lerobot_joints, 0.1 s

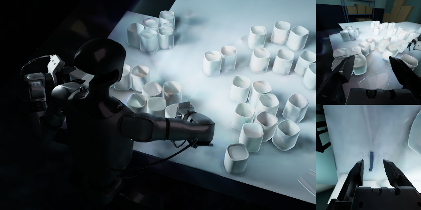R joints -66 -59 86 -14 -21 28 63, 263 -183 27, 14 -19 -97, 78 62 -1, 45. L joints 18 19 76 -40 -23 46 -80, 158 281 190, 89 -37 -26, -37 -93 4, 80. Camera -559 -606 1220, 55 40 -74, 58 -81 0
{"right_j1.pos": -66.4, "right_j2.pos": -59.3, "right_j3.pos": 86.1, "right_j4.pos": -13.7, "right_j5.pos": -21.3, "right_j6.pos": 28.0, "right_j7.pos": 63.4, "right_grip.pos": 56, "left_j1.pos": 17.7, "left_j2.pos": 19.2, "left_j3.pos": 75.8, "left_j4.pos": -39.6, "left_j5.pos": -23.1, "left_j6.pos": 46.3, "left_j7.pos": -80.4, "left_grip.pos": 100}

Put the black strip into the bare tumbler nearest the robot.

{"right_j1.pos": -65.2, "right_j2.pos": -57.9, "right_j3.pos": 87.2, "right_j4.pos": -11.8, "right_j5.pos": -22.1, "right_j6.pos": 28.1, "right_j7.pos": 61.8, "right_grip.pos": 55, "left_j1.pos": 17.7, "left_j2.pos": 19.2, "left_j3.pos": 75.8, "left_j4.pos": -39.6, "left_j5.pos": -23.1, "left_j6.pos": 46.3, "left_j7.pos": -80.4, "left_grip.pos": 100}
